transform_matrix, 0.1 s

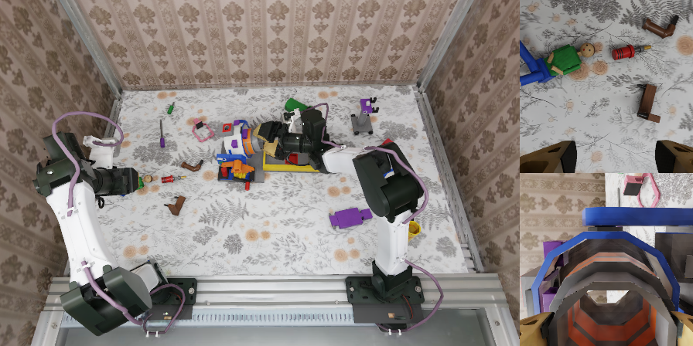R 416 24 131, 30 92 -25, -1 -26 -97, 64. L 235 372 218, 48 -9 -87, 0 -99 11, 47. Camera -158 1 948, 49 3 -87, 0 -100 -3
right matrix: 0.953 -0.013 0.304 0.416 -0.296 -0.259 0.919 0.024 0.067 -0.966 -0.251 0.131; gripper: 0.064
left matrix: 0.880 0.005 0.476 0.235 0.055 -0.994 -0.092 0.372 0.472 0.107 -0.875 0.218; gripper: 0.047

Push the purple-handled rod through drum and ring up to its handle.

right matrix: 0.953 -0.010 0.303 0.419 -0.295 -0.261 0.919 0.023 0.069 -0.965 -0.251 0.132; gripper: 0.023
left matrix: 0.880 0.004 0.475 0.234 0.054 -0.994 -0.092 0.372 0.471 0.107 -0.875 0.218
